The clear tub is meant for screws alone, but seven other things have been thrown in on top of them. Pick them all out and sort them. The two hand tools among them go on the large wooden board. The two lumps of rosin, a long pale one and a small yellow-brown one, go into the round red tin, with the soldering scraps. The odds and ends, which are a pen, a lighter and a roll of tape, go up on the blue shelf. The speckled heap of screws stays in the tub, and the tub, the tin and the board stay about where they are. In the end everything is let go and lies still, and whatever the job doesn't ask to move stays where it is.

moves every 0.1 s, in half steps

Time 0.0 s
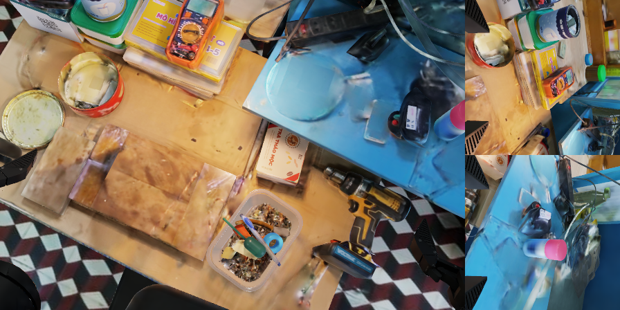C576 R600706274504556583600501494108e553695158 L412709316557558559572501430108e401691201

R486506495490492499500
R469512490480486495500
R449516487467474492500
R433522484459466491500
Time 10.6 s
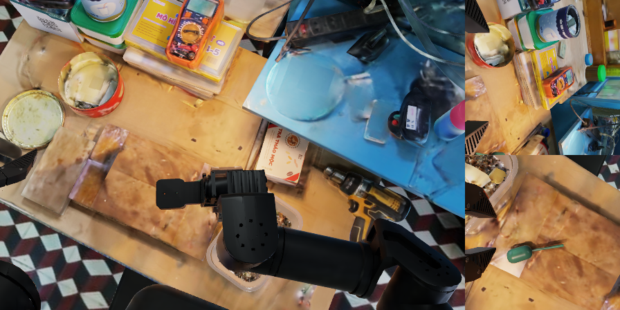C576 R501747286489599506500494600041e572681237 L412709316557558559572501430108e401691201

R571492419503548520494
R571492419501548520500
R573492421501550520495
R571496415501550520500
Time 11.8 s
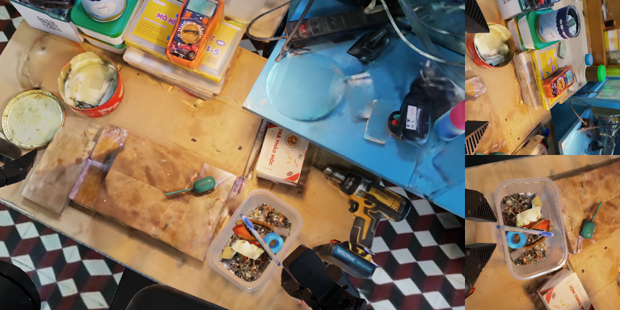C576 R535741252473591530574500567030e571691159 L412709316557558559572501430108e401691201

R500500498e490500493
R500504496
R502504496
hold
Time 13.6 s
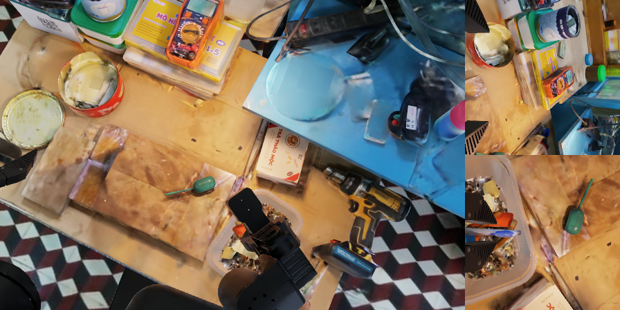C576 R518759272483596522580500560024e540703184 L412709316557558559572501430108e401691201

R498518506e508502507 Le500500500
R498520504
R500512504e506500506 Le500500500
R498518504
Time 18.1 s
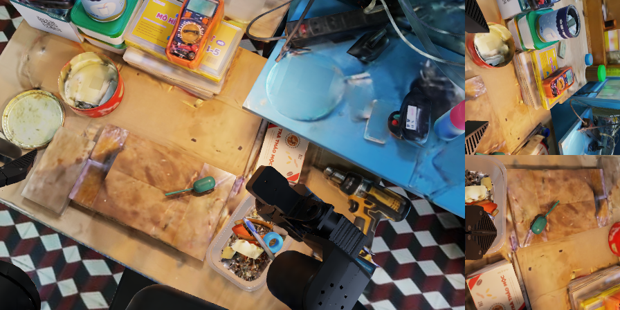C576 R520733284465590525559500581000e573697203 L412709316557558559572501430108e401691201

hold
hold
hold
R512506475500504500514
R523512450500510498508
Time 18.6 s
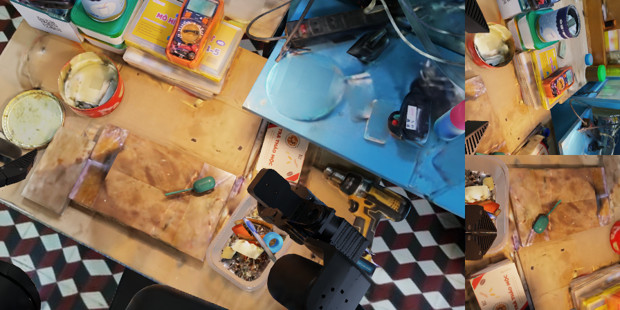C576 R522734281466590527561499579004e574697199 L412709316557558559572501430108e401691201

R536524409498518498514
R543530385496522498509
R546534371494524500516
R544530375494524500512e450472309
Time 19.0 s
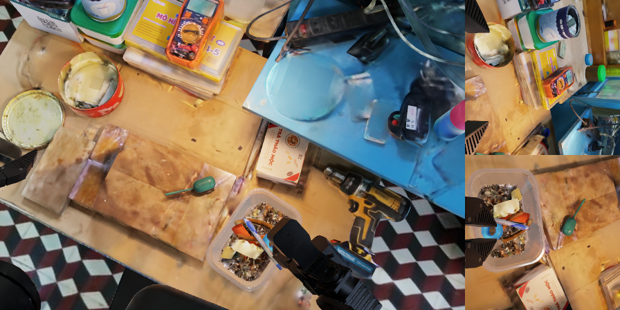C576 R531739262473591531572498569019e573696176 L412709316557558559572501430108e401691201

R532522404494518502512e442470345
R520518433494512502507
R510508469498506500500
R501502488e484492477
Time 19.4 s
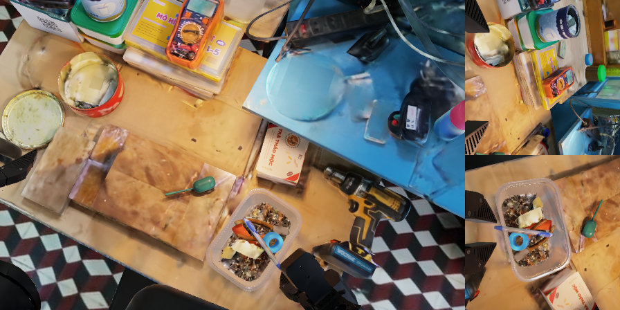C576 R535742251474592531577500564027e566691157 L412709316557558559572501430108e401691201

Re487498489
hold
hold
hold
R485512517494504496500
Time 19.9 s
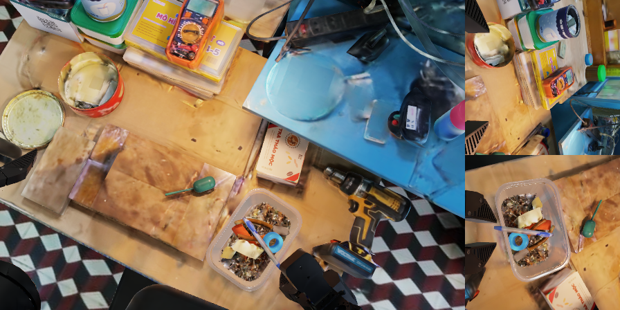C576 R535742251475592530578500563028e562693158 L412709316557558559572501430108e401691201

R468522534490508493500
R448528557487508489500e429558619
R442532564485510487500e330542569
R453552551490508493500
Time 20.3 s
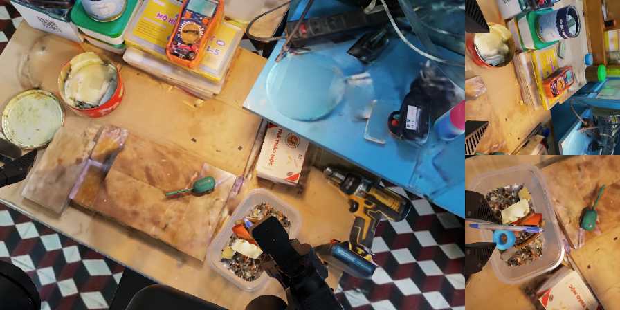C576 R526748261484596524581499559028e548701174 L412709316557558559572501430108e401691201

R465566524492506501500
R493556512e472498500
R491542513e472498494
R492536505
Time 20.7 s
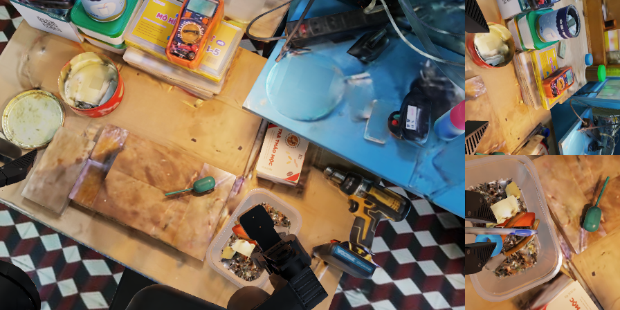C576 R523758264485596522582500557028e540701175 L412709316557558559572501430108e401691201

R496530502
R498516502
R500506500
hold
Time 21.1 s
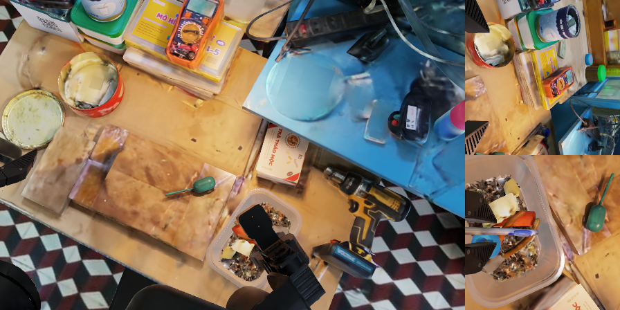C576 R523761264485597521582500557028e539701175 L412709316557558559572501430108e401691201

hold
R500500500500500500472
R500500500500500500472
R500500500500500500480
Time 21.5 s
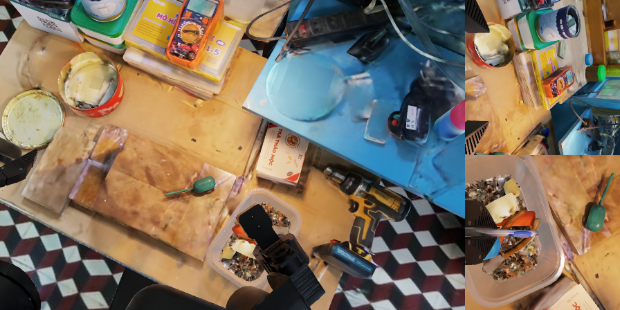C576 R523761264485597522582500557010e539701175 L412709316557558559572501430108e401691201

R500500500500500500491
R500500500500500500491
R500500500500500500491
R498484500
R498466502502498502491
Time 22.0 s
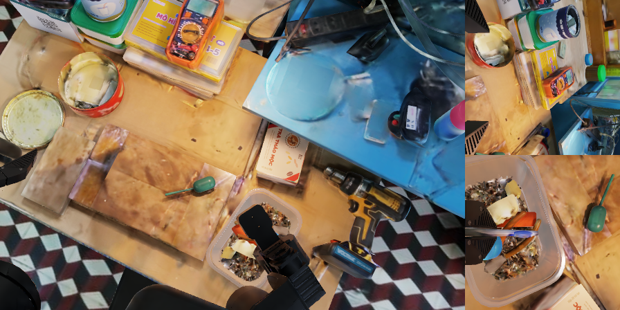C576 R523760264485597521582500557010e540701175 L412709316557558559572501430108e401691201

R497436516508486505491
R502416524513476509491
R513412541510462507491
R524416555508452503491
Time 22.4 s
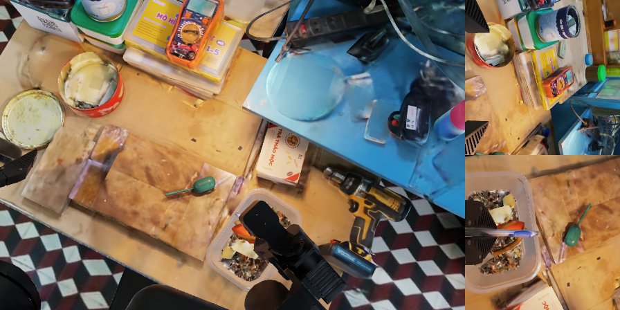C576 R522745268473594520568503574010e551701181 L412709316557558559572501430108e401691201

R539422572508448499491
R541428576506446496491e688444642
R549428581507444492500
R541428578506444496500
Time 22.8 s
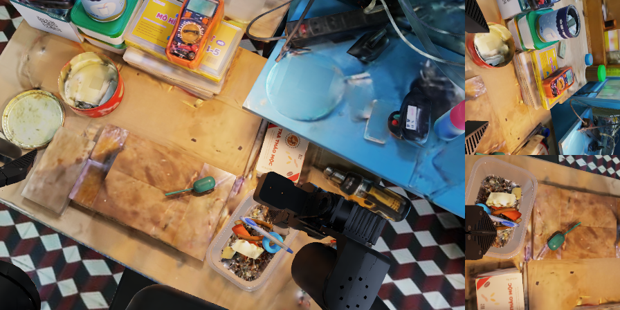C576 R527732280466594509533502594000e579694202 L412709316557558559572501430108e401691201

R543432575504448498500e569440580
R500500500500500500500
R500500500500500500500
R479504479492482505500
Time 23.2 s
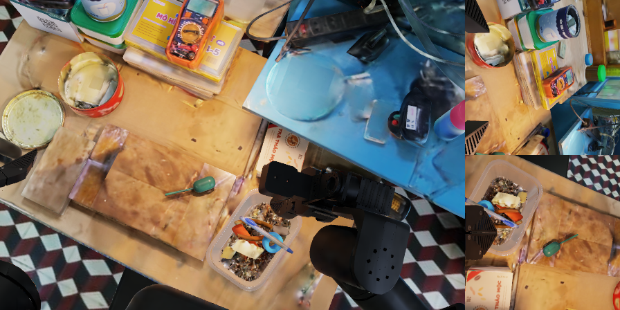C576 R527730282464593503520504598000e585690208 L412709316557558559572501430108e401691201

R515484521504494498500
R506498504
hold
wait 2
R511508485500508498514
